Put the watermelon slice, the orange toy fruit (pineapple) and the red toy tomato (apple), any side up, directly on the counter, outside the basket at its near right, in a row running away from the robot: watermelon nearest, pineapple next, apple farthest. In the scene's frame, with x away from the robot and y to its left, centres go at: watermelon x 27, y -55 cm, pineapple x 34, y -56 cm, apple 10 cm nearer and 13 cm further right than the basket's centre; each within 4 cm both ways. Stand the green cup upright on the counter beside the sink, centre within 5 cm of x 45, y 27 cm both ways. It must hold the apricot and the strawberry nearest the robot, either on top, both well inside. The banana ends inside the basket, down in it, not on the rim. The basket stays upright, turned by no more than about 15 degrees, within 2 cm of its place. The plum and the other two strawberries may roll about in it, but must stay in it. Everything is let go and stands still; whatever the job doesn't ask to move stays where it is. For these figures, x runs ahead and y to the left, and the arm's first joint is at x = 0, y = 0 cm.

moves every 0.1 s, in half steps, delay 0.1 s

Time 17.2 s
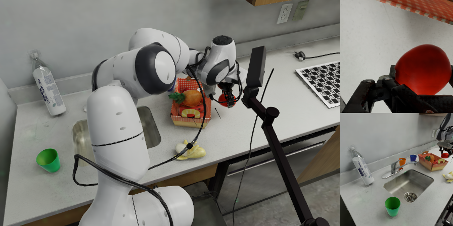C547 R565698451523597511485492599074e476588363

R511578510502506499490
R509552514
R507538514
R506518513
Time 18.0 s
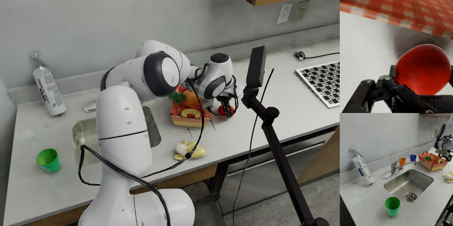C547 R566714451524597510487493599074e478597370

R501498506502502499515
R501498506502502499515
R502498504502502499509
R502496504
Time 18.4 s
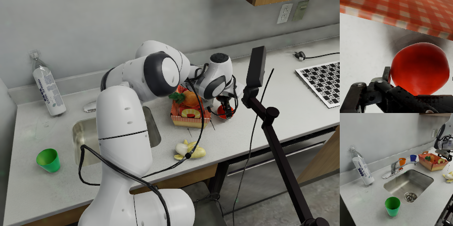C547 R566714451524596511487492599088e478597370

hold
hold
hold
hold
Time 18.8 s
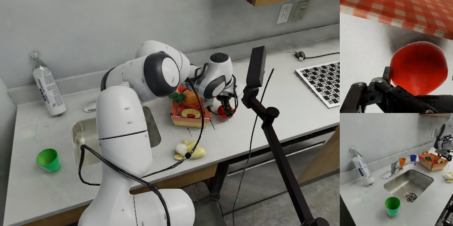C547 R566714452524596511487492599088e478597370

hold
R501480497
R499462498
R498414496
R491374491
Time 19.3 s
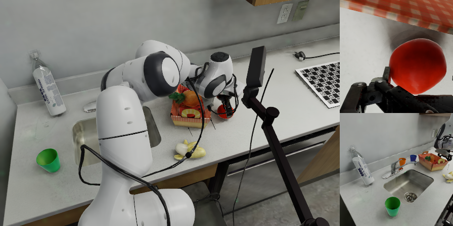C547 R568712453525596512488491599088e478596369

R476338487
R462320485496498506500
R420340492492488511500
R386368498487478515500
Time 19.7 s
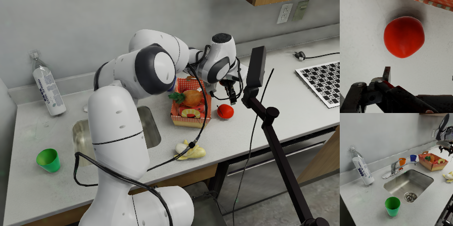C547 R568690455527595513487490599088e476589364

R350422511483468519500
R331462517480460519500
R330490520479458517500
R335502522479454517500
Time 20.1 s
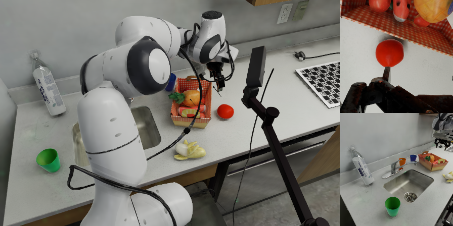C547 R547677460517598511474493596088e472581357

R367520515480460514500
R398532509484466512500
R445538497487476506500
R477542493490484503500
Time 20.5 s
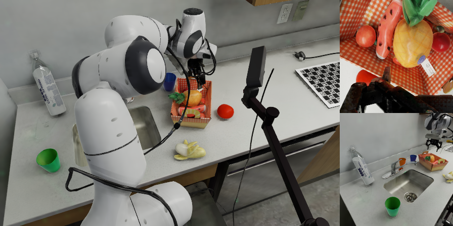C547 R526681464509599507458497591088e470581356

R497530490492490502500
R503518492494492501500
R502508495496492502500
R500502496496492502500
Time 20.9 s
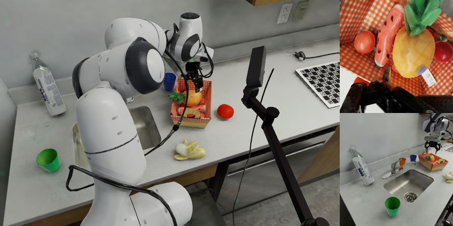C547 R524685464508600505456499590088e469583358

R498500496497494504500
R498502496497494504500
R496502495497494504500
R496502495
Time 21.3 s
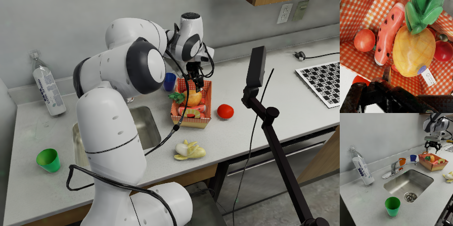C547 R525685464508600505454499589088e469583358

R496500497
hold
hold
hold
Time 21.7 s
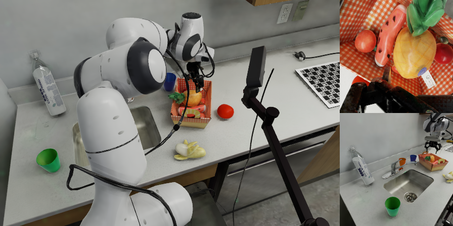C547 R524685464507600504453500588088e470583358

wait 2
R498508496499514498500
R496514495499526498500
R495534494501538497500
R494550492501544497500
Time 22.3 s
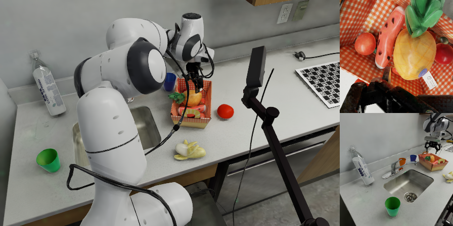C547 R524686463506600503458500591088e470583359

R497562493500534496500
R502568495500522496500
R506562499502514495500
R507554501504510494500
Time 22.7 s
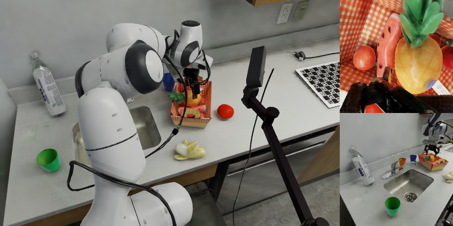C547 R523695462506600501470501595088e468587362

R508546503505508496500
R507538501505508496500
R507524501505508496500
R507512501505506496500
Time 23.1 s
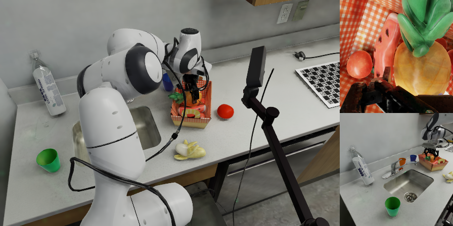C547 R524702462507600500471502596088e468590364

R504504500505506497500
R503500501505506497500
R503500501505506497500
R503500501505506497500
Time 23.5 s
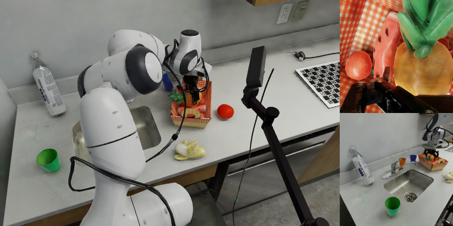C547 R524703463507600501471501596088e468591365

R501500497504504498500
R498500496
R497498495
R496494495
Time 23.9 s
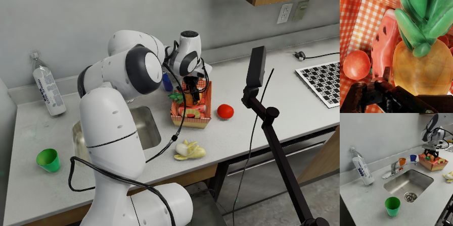C547 R525704463508600502473500596088e468591365

R496494495
R496492495
R496494497
R496496497
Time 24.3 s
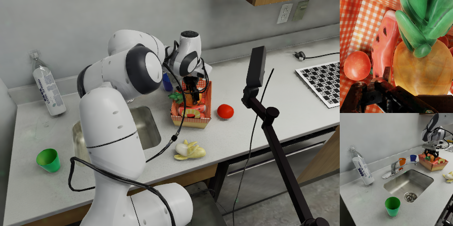C547 R525703463508600503474499596088e468590364

hold
hold
hold
R504502498
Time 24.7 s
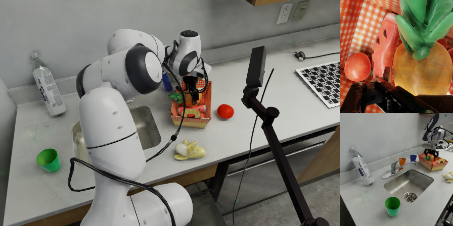C547 R524703463507600503473499596088e468590364

R504500500
R504500500
R504500500
R504500500
hold
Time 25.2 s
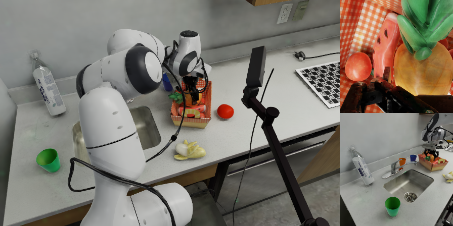C547 R524703462508600503473500596088e468590364

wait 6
R501502502500502500460
R501502502500502500460
R501502502500500500460
R501502502500500500460
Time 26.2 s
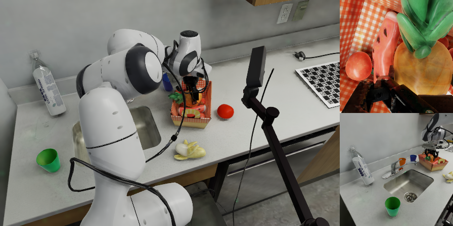C547 R524703462508600503474500596075e468590364

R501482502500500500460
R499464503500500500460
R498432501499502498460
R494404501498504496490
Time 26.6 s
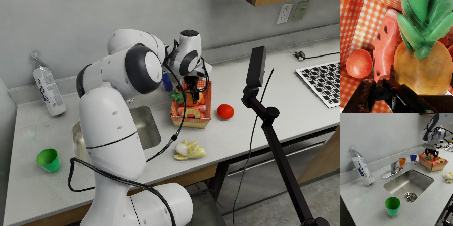C547 R525701463509600503474500597073e468589363

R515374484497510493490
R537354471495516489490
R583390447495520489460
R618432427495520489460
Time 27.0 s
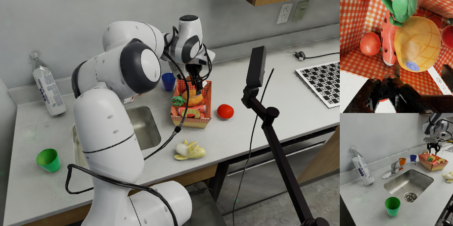C547 R531684461516599502479502598060e467584359

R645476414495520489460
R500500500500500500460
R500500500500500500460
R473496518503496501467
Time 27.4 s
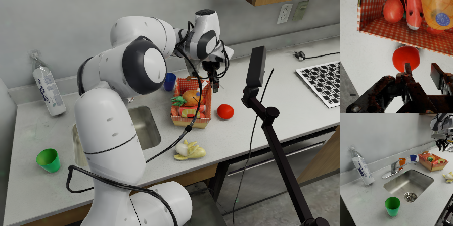C547 R546678453521598498488504599029e470582357

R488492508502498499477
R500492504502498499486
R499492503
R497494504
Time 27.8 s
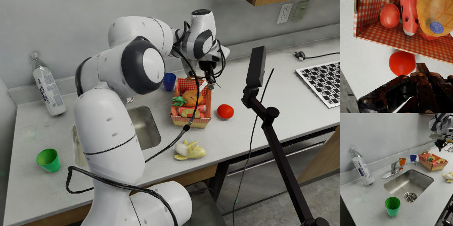C547 R544679455521598498487504599001e470582357

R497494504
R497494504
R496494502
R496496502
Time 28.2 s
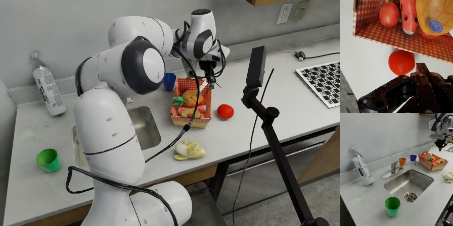C547 R545678455521598499486504599001e470582357

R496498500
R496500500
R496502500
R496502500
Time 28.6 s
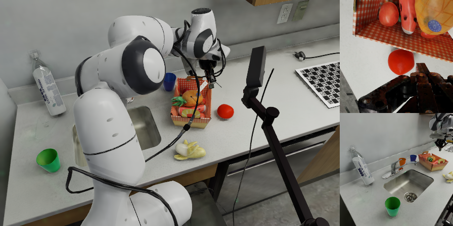C547 R544677455521598499486504599001e470581357

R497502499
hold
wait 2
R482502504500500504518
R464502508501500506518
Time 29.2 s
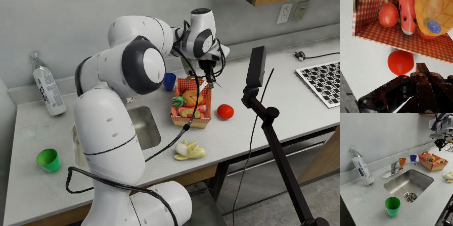C547 R544678455521598499486504599002e470581357

R427502520502500513540
R395502526502500519540
R387514528503502521540
R394526529504502522540
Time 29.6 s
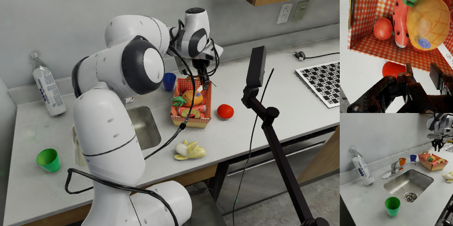C547 R534678458517599501484502599036e469581356

R431534518502504517540
R464538508501504511539
R488530503499506507530
R501524502500506504521
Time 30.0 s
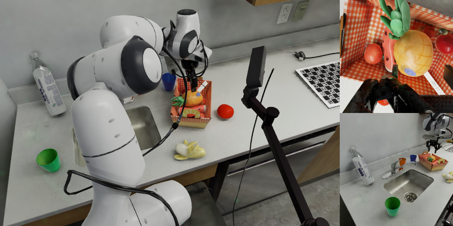C547 R523682461510599502482500598073e468580355

R504518505500506504511
R505516506502506504500
R505514506502506504500
R505514506
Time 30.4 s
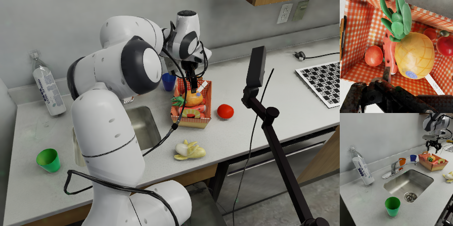C547 R522682460510600502483500599088e468581356

R505514506
R505510506
R503504507
R502500508
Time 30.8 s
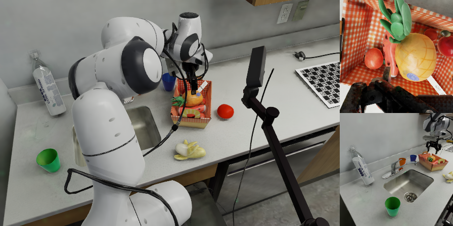C547 R523685460508600502486500599088e468581356

R502496508
R501496506
R502498504
hold
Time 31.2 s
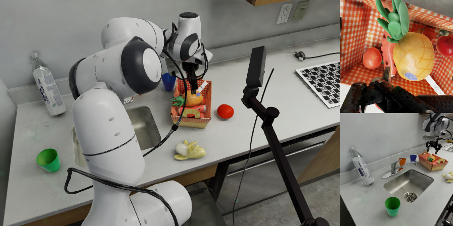C547 R523684461508600502485499599088e468582357

hold
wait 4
R502522499498496501500
R503544496
R505568497
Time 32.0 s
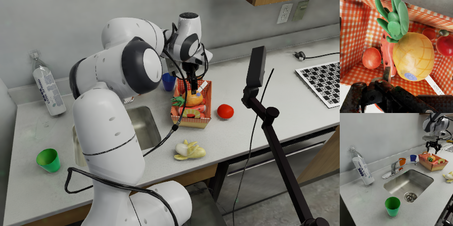C547 R523685461508600502485499599088e468583358

R510586497
R510580497
R509568496
R506552495
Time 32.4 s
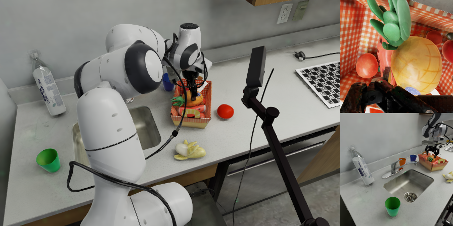C547 R524697461508600501485500599088e468587361

R505540496
R503524496
R503510496
R500502496
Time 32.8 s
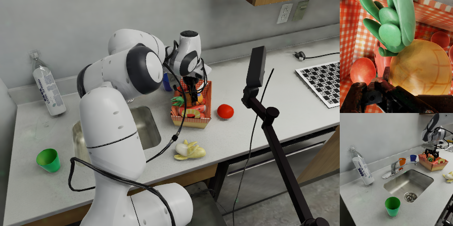C547 R525703461508600501486500599088e468590364

R500498496
R500498496
R500498496
R500498496
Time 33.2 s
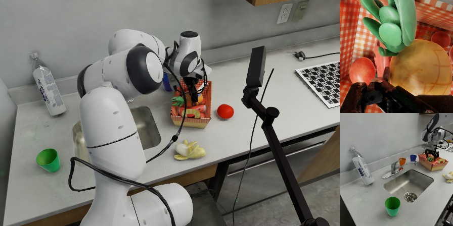C547 R525703462509600501485500599088e468590364

R499498494
R497498495
R497498495
R497498495
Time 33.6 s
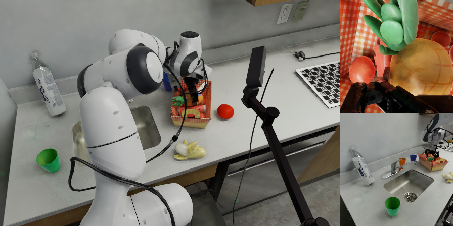C547 R525704461508600501484500599088e468590364

R496496495
R496496495
R496496497
R496496497
R496498497
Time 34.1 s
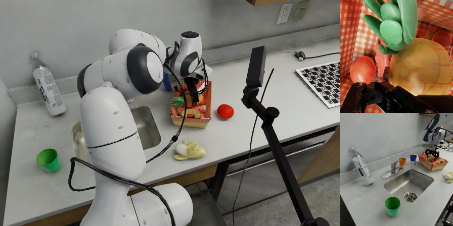C547 R525703461508600502484500599088e468590364

hold
hold
hold
hold
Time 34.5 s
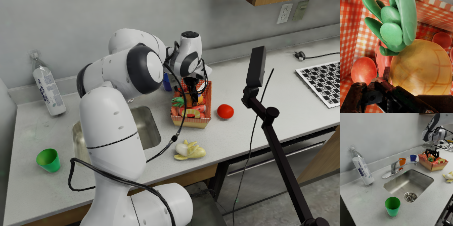C547 R525703461508600502484500599088e468589363

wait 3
R503502501
R503504501
R503504501499500498460
R501504502499498498460
R501504502499498498460
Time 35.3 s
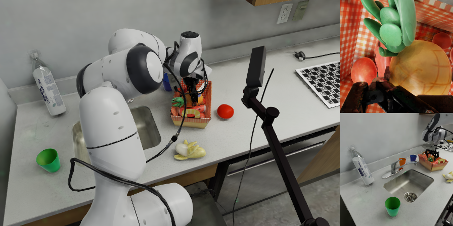C547 R525703461508600502484500599083e468589363

R503504501499500498460
R503504501499500498460
R500504500499500498460
R500486500
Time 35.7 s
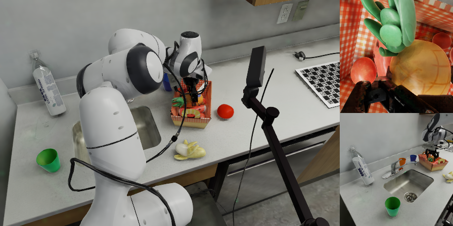C547 R525703461508600502483499599081e468589363

R503468501
R503442501496502497490
R502418499494504496490
R519380489484510494490
R536350478474516492490
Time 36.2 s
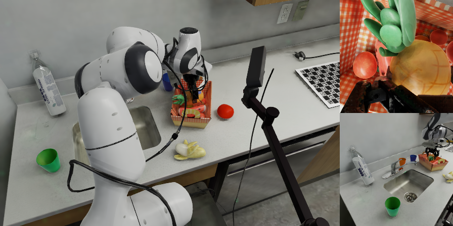C547 R525697461510600501482501598081e468587362

R586374456470520488490
R629410440469522486490
R662456426468524484490
R681486419468524484490
